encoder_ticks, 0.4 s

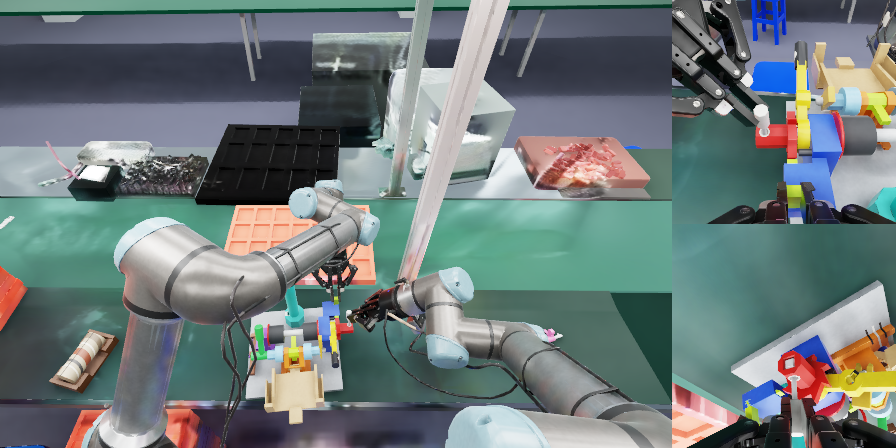R joints 87 -91 137 -141 -46 -64, 403 -12 124, 12 68 -72, -91 37 21, 12. L joints 59 -55 78 -77 -115 -31, 474 40 99, -67 -9 -73, -14 99 0, 14. Camera -59 10 974, 68 4 -73, 5 -100 0
3036,1008,3603,438,1519,1324,12,2720,1424,2940,1166,735,1699,14

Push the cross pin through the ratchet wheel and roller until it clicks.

3035,1013,3610,429,1520,1322,0,2720,1424,2940,1166,735,1699,0
